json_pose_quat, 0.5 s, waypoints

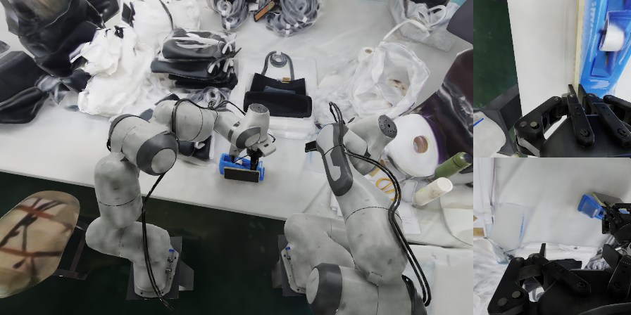R 335 -338 290, 29 30 -91, -10 95 29, 87. L 348 -111 90, -27 1 -96, 95 -17 -27, 10. Camera -186 -25 1231, 47 -1 -88, -2 -100 0
{"right": {"position": [0.335, -0.338, 0.290], "rotation": [0.153, -0.028, 0.976, 0.152], "gripper": 0.087}, "left": {"position": [0.348, -0.111, 0.090], "rotation": [0.095, -0.758, -0.638, 0.102], "gripper": 0.010}}

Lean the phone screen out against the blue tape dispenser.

{"right": {"position": [0.334, -0.337, 0.290], "rotation": [0.155, -0.026, 0.975, 0.154], "gripper": 0.088}, "left": {"position": [0.355, -0.105, 0.091], "rotation": [0.102, -0.762, -0.634, 0.085], "gripper": 0.000}}
